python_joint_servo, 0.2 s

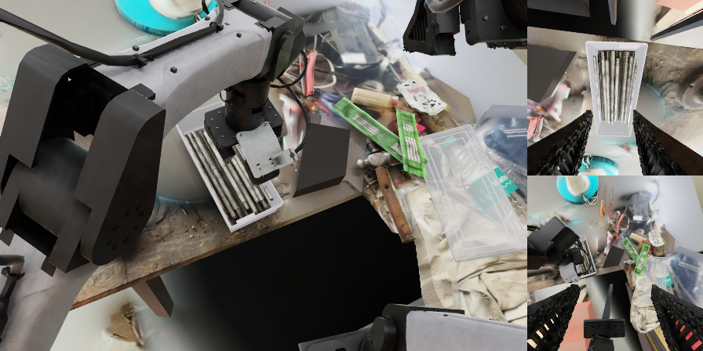R joints -15 77 99 -84 -5 -12, 276 -284 425, 48 -2 -88, -3 -100 1, 94. L joints -44 141 122 -71 0 118, 346 -97 137, 0 0 -100, -31 95 0, 55. Camera 27 -1 663, 44 -21 -87, -21 -97 13
right.servo_j([-0.254, 1.346, 1.735, -1.464, -0.093, -0.211])
right.gripper.move(0.094)
left.servo_j([-0.762, 2.454, 2.137, -1.247, 0.008, 2.063])
left.gripper.move(0.055)

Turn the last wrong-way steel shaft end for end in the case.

left.servo_j([-0.761, 2.441, 2.132, -1.246, 0.010, 2.059])
left.gripper.move(0.056)
